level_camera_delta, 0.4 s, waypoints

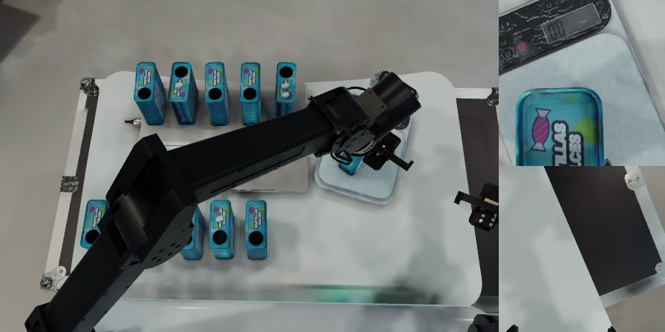R 344 697 186, 18 91 37, 91 -1 -42, 44. L 163 750 333, 28 89 35, 77 0 -63, 35. Camera 872, -4 93 36, 100 4 0

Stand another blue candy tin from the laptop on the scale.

R498500502501498501499 L502508502501500500488
